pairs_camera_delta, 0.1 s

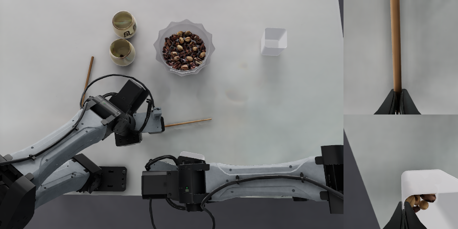R 38 162 773, -1 12 99, 18 -98 12, 2. L -107 47 866, 16 20 97, 15 96 -23, 6. Camera 872, -4 -23 -97

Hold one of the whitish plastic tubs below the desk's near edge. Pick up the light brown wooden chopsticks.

R: position x=+12 y=-2 z=+10 rotation rx=-2.1 ry=-0.8 rz=+0.3 grip=-2 | L: position x=-1 y=+3 z=+4 rotation rx=-0.8 ry=+0.1 rz=-0.4 grip=-5
